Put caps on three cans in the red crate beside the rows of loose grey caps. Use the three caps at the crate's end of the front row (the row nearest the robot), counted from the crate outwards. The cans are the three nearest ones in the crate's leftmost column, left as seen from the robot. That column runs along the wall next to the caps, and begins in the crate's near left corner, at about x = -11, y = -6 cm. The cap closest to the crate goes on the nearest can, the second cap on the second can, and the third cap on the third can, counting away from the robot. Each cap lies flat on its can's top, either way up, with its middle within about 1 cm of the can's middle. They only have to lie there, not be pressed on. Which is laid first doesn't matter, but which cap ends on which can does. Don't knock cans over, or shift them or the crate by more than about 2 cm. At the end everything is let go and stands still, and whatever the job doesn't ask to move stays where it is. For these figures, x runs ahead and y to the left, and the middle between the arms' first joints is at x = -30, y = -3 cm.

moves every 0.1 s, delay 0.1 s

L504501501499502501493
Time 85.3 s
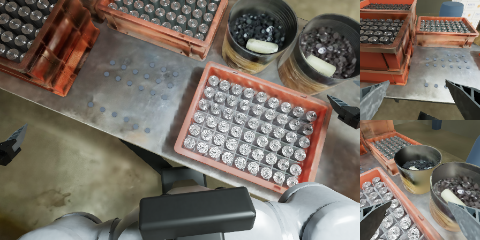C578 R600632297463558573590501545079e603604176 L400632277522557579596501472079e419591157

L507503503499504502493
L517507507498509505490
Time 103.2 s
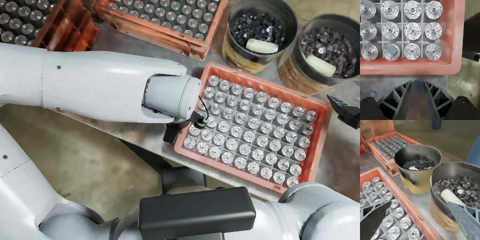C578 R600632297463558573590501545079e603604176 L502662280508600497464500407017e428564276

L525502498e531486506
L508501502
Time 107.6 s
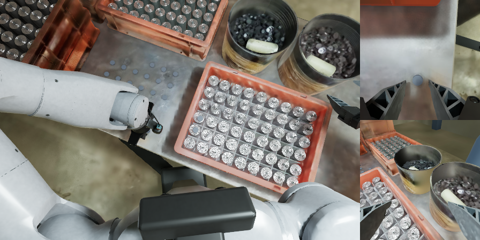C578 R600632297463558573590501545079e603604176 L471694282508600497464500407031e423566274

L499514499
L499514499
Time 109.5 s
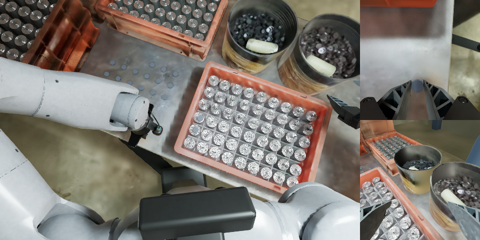C578 R600632297463558573590501545079e603604176 L472691280507600495464498407017e423563273

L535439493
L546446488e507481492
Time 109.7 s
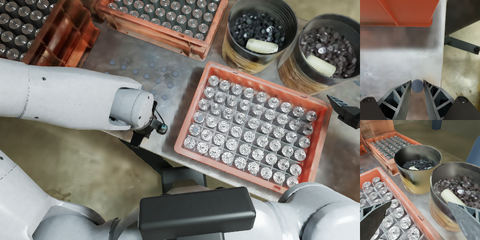C578 R600632297463558573590501545079e603604176 L477679278507600495465498406017e423556269

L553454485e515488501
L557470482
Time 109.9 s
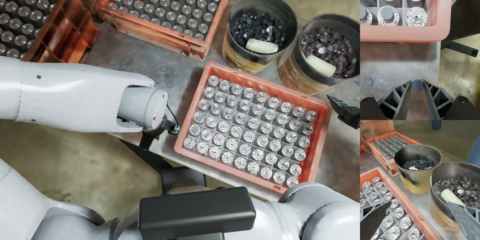C578 R600632297463558573590501545079e603604176 L486668276507600496465499406017e425552268

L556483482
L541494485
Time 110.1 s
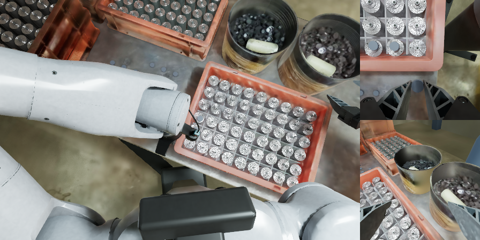C578 R600632297463558573590501545079e603604176 L498663272508600497465499406017e431552271

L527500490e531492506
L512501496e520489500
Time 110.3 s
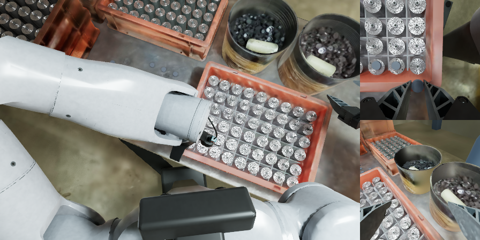C578 R600632297463558573590501545079e603604176 L505662269508600496464499407017e437552274

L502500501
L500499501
